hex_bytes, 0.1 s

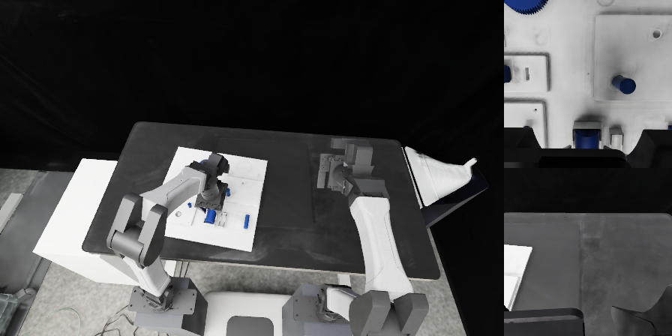R 268 706 437, 3 69 72, 100 0 -4, 72. L -120 872 405, 4 98 19, 98 0 -18, 42. Camera 913, 2 83 56, 100 -3 0

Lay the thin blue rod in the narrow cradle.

80080080080080080006C8047FB7FE800800800696
